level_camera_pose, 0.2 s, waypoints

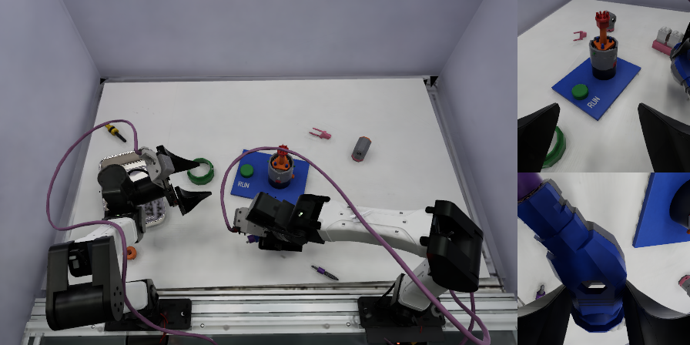R 83 874 339, -15 92 37, 9 -36 93, 51. L -139 795 438, 91 0 41, 41 0 -91, 85. Camera 969, 0 87 50, 100 -1 0
R521718335485592537509464593051 L465699359591500541541500409085

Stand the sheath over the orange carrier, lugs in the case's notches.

R516709339467576555526451583010 L466699359591500541541500409086
